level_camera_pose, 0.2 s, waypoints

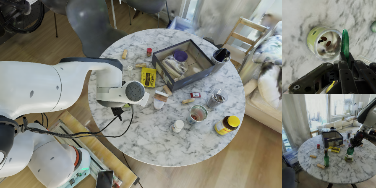R -85 792 405, -19 88 43, -36 -47 81, 8. Camera 933, 0 89 45, 100 0 0
R479698351481588543464453581008

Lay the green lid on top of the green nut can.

R479704351481589542464454581000
